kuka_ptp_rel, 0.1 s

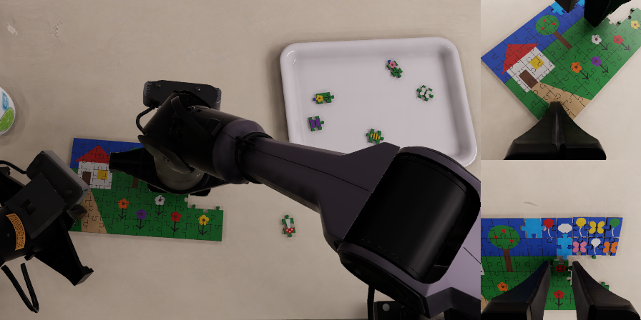R joints 59 121 -71 3 47 57, 197 7 21, 0 -1 -100, -5 -100 1, 23. L joints -50 84 -8 2 -14 -2, 150 136 15, 33 -41 -85, -74 -67 3, 0. Camera -6 4 836, 28 -9 -96, 2 -100 9

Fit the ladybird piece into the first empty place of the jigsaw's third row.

R: PTP_REL {A1 -0.08, A2 -0.06, A3 0.09, A4 0.00, A5 -0.03, A6 -0.07}
R: GRIP(16.5)
